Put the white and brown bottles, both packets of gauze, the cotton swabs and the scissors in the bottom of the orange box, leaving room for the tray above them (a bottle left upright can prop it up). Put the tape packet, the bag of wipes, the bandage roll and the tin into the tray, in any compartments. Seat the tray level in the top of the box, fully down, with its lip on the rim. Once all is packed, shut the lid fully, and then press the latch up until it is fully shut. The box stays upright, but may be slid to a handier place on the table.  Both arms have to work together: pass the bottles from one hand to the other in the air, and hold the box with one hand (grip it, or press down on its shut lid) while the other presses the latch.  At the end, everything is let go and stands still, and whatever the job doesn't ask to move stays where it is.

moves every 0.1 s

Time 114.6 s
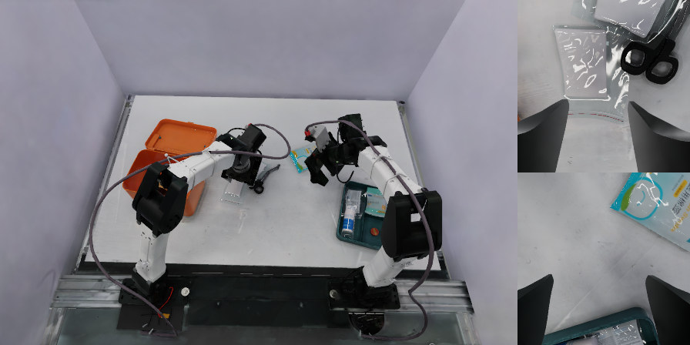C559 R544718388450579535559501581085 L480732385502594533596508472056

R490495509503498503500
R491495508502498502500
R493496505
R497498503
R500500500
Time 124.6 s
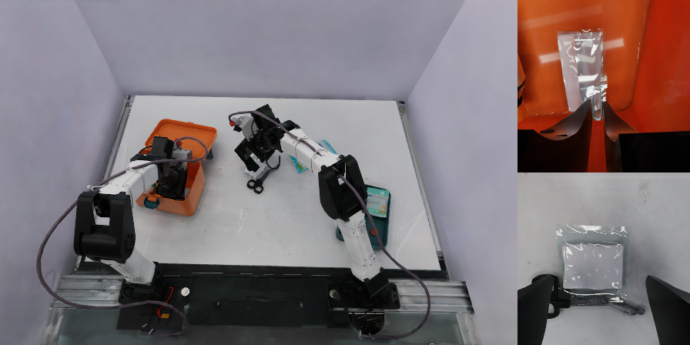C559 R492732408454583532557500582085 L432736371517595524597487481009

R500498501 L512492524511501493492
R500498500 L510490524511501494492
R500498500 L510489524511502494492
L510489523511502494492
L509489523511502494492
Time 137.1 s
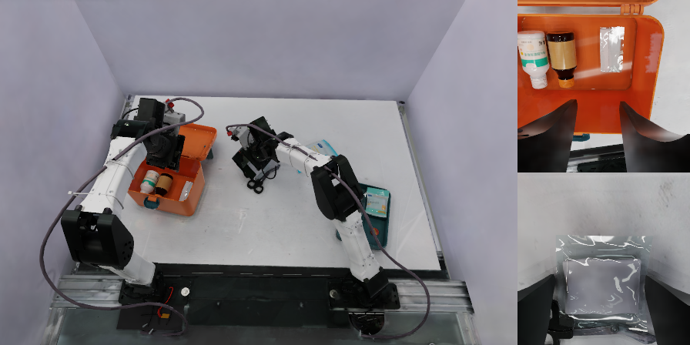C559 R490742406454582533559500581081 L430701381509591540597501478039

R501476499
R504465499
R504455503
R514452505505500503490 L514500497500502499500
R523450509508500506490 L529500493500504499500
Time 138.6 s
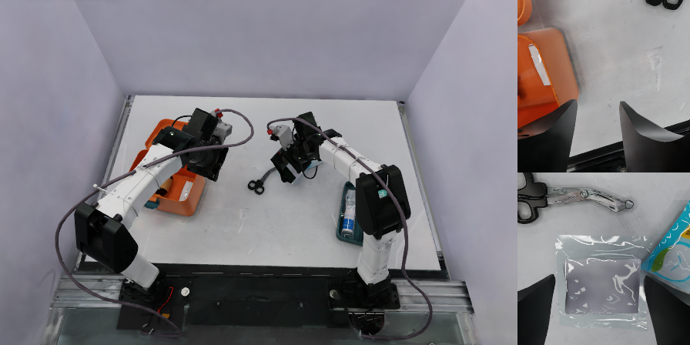C559 R523728393457585529562505579081 L462702374519591538591499458039

R524476513511496507490 L529519512500503500500
R526477511511495506490 L526521519502502500500
R532480506509495506490 L530525524503503499500
R525479508509495506490 L527520521503503499500
R528479509509496506490 L529520522503504499500
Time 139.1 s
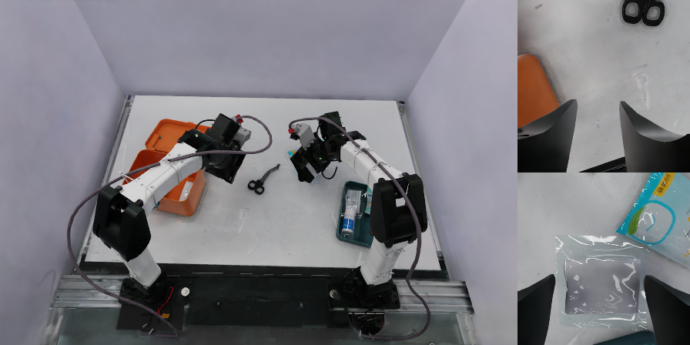C559 R537724392454583532562504578081 L472711378520591536588500452039

R529480505509495505490 L529520524503504498500
R534482501508495505490 L533523527504506498500
R526482503508495504490 L527521521503505498500
R529481504508496504490 L528522521503506499500
R530483503508495504490 L530520522504507498500
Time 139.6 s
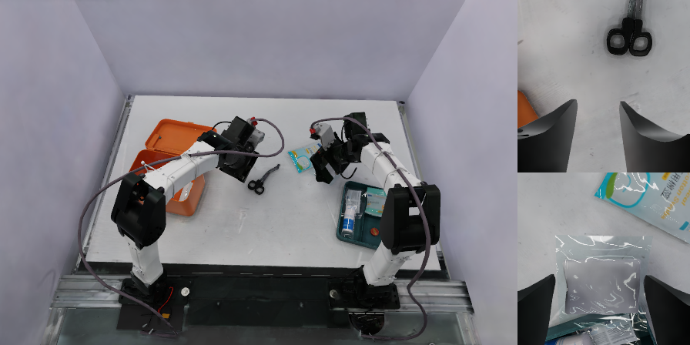C559 R550721390453582534562503578081 L481719384523590537585500447039

R534484500507495505490 L534522525504508498500
R529484502507495504490 L529521520503507498500
R517486505507495504490 L525518518503506499500
R502488507507494503490 L523513516503506498500
R494489509507494503490 L522511516503506498500
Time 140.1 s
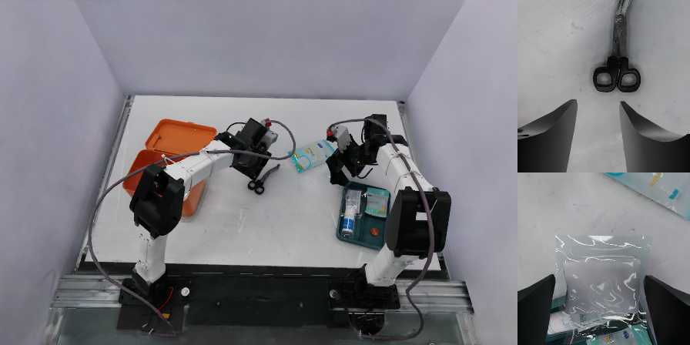C559 R560720387452581534562504579081 L491727391526589538581501442039

R495489511507495503490 L520511514502505498500
R496489511507496503490 L516511510501504499500
R495489512507496503490 L514510508501504499500
R496489512507497503490 L513508507501504498500
R498490512506499502490 L512508507501504498500
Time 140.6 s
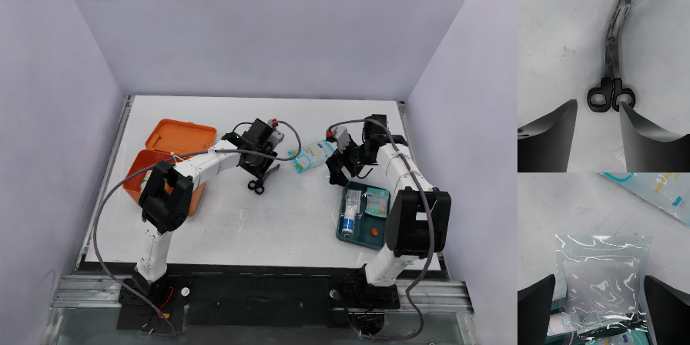C559 R558719387449579533559504581081 L495730394527588538580502439039

R500491511506500501490 L512508507500503498500
R501492510505500500490 L512508507500503499500
R502494507503500500490 L511507505500503499500
R502496504 L508506503500503499500
R502499501 L505505501
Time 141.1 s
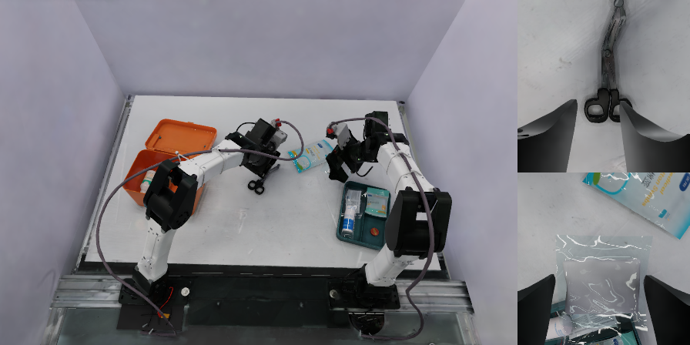C559 R558716390448577537558500582081 L498731395528588539579502438039

R501502498 L504504502
R500502498 L504504501
R500503498 L504504501
R500502498 L503504501
R501502498 L502503501
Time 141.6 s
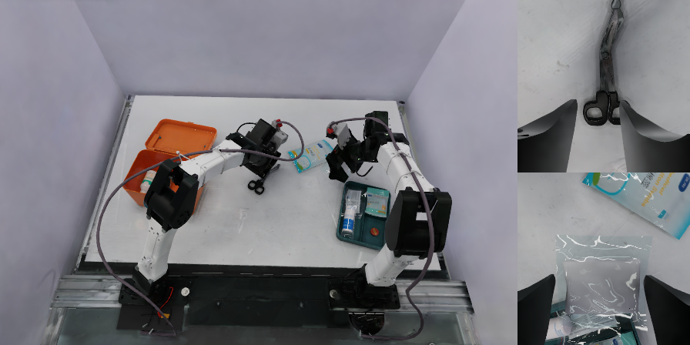C559 R558716390448577537558500582081 L498732395529588538578501437039

R501502498 L502501501
R501502498
R500503498 L501498501
R500502498
R500502498
R501502498
R501502498
R501502499
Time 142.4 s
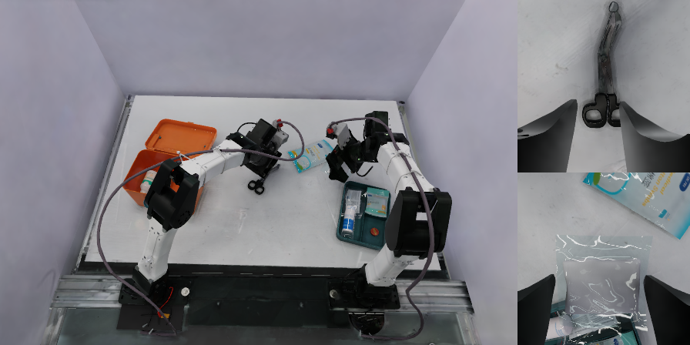C559 R558716390448577537558501582081 L499732396530588538577501437039

R500502499
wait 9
L500508499500498500500
L501516498
L501517498500497500500
L500522496499496501500
L500523496499495501500
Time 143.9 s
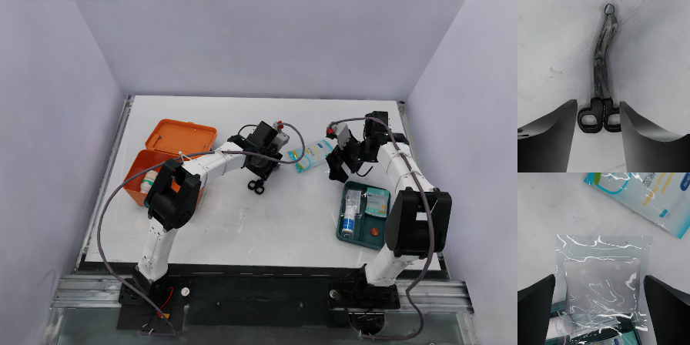C559 R558716390448577536558501582081 L500734395531587538578500437039

L499524497499495501500
L497520497499496502500
L497517498499496502500
L496515498500497501500
L496516498
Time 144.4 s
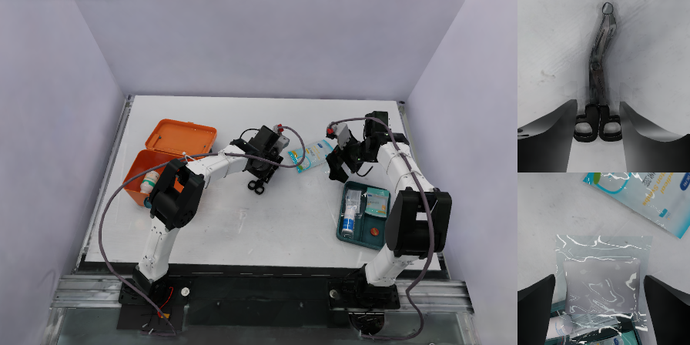C559 R558716390448577536558501582081 L501738395530587539579500439039

L496518497
L497516498
L497516499
L497515498
L495514498499498502500
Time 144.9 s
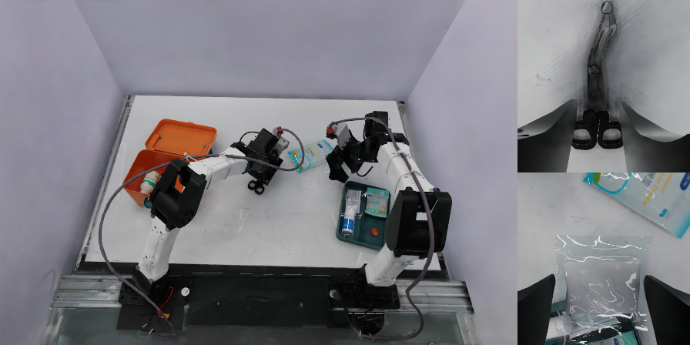C559 R558716390448577536558501582081 L501741395531587539579499439039

L495511498499498502500
L495510498499498502500
L495509498499498502500
L495509498499498502500
L495509498
L496507498
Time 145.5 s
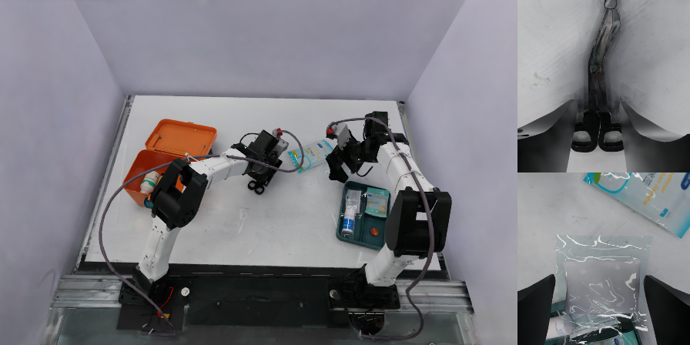C559 R558717390448577536558501581081 L500743394529587539580500440039

L498504499
L499502499
L499502499
L498502498
L499502498
L499502498
L498502498500500501460
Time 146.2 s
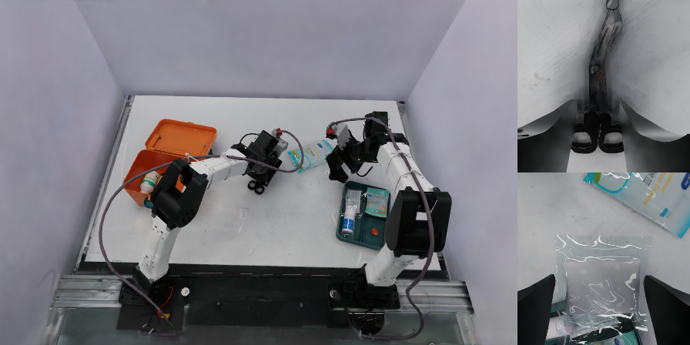C559 R558717390448577536558501581081 L500743395529587539581500441039

L499502498500500501460
L497502498499500501475
L496502498499500502484
L496502498499500502484
L496502498499500502484
L496502498
L496502499
L496502498
L496502498
L496502498
L496502498
L496502499
L496502498
L496488498
L495473498
L491456498499502502490
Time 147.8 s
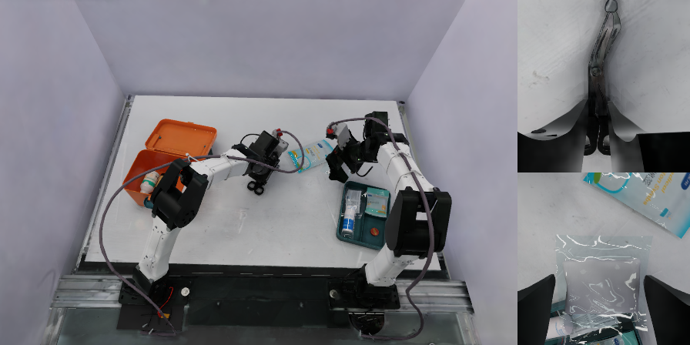C559 R558717390448577536558501581081 L500743394527588538581501441017

L490440498499503501490
L484420500501507500490
L488426501502507498490
L479417500502509498490
L471415497501511499490
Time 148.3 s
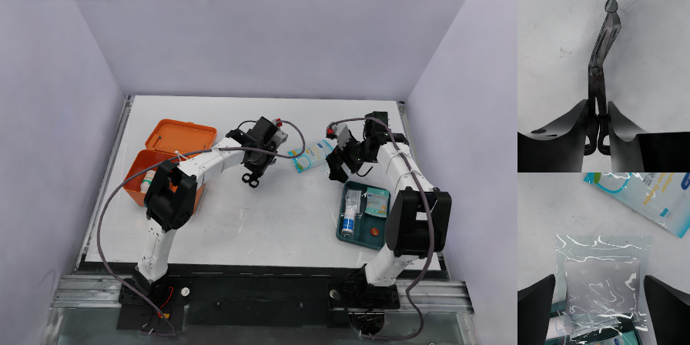C559 R558717390448577536558501581081 L496727393525590536578503437017

L476432495500510499490
L471427492500511499490
L461430487499514500490
L449428484498516500490
L457439486499513499490
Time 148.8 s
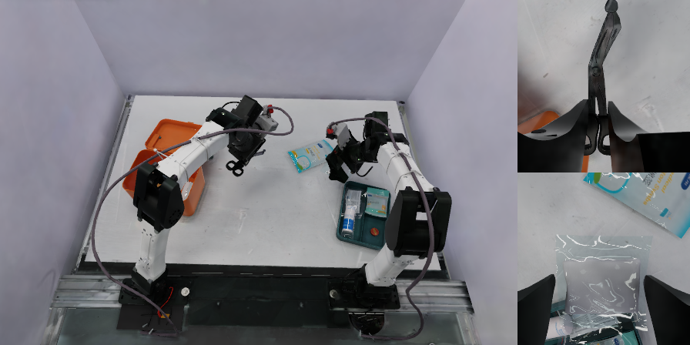C559 R558717390448577536558501581081 L485712393525592531571504430017

L457451484500512498490
L462463482500513497490
L458471480499514497490
L465475483500511497490
L463476485501511497490
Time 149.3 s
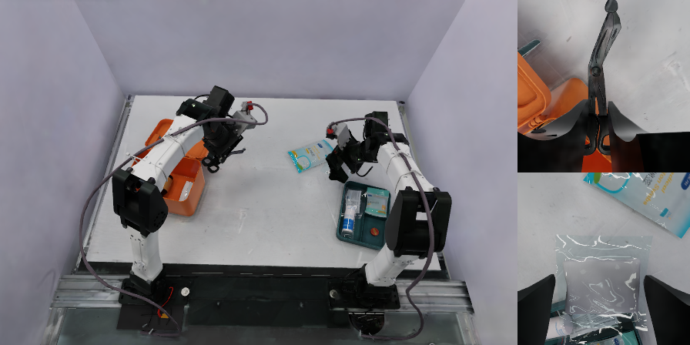C559 R558717390448577536558501581081 L467704391525593526564504423017

L465478484501512497490
L460480482500513497490
L466479485501510496490
L466479485501511496490
L466480483501512496490
